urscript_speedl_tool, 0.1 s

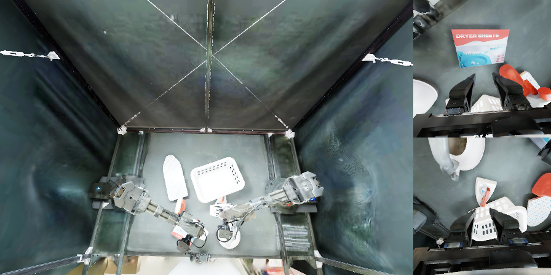R 112 1012 88, 2 98 18, -99 0 11, 31. L -58 1085 13, -19 97 12, -84 -23 50, 41. Camera 1146, 2 90 44, 100 -2 0

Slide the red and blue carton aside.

speedl(in_tool([0.000, 0.000, 0.000, 0.00, 0.00, 0.00]), a=5) # right
rq_move(133) # right
speedl(in_tool([-0.006, -0.013, 0.036, 0.10, 0.00, -0.03]), a=5) # left
rq_move(90) # left
